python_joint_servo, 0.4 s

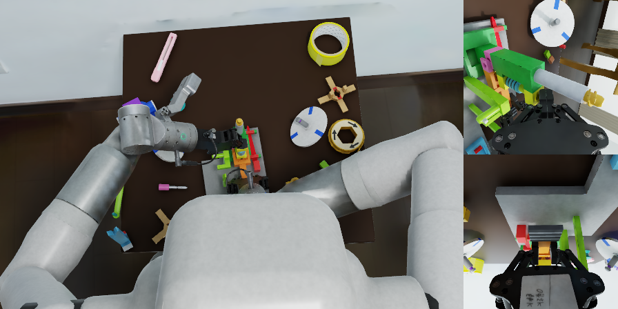R joints 59 16 -124 -96 -64 20 62, 316 -15 60, 49 6 -87, -12 99 0, 14. L joints -17 25 39 -83 -109 53 25, 373 -9 141, 9 -76 -64, 7 -63 77, 0. Camera 10 23 1291, 28 -1 -96, -3 -100 0
right.servo_j([1.035, 0.273, -2.167, -1.673, -1.117, 0.346, 1.086])
right.gripper.move(0.014)
left.servo_j([-0.296, 0.430, 0.682, -1.442, -1.906, 0.931, 0.445])
left.gripper.move(0.000)

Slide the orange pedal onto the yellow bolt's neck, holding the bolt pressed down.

right.servo_j([1.063, 0.255, -2.189, -1.663, -1.081, 0.359, 1.068])
right.gripper.move(0.000)
